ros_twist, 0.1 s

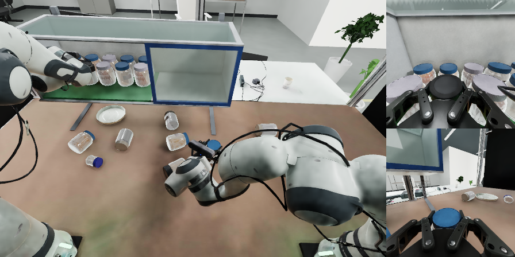R 462 -90 110, 81 -57 -15, -58 -82 0, 70. L 795 622 344, 97 -1 -26, -1 -100 -1, 80. Camera -144 34 822, 71 -1 -71, 2 -100 3

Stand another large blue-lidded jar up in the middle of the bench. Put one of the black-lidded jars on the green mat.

right_twist: {linear: {x: 0.000, y: 0.000, z: 0.000}, angular: {x: 0.00, y: 0.00, z: 0.00}}
right_gripper: {position: 0.056}
left_twist: {linear: {x: -0.002, y: 0.001, z: -0.005}, angular: {x: 0.00, y: 0.00, z: 0.00}}
left_gripper: {position: 0.062}
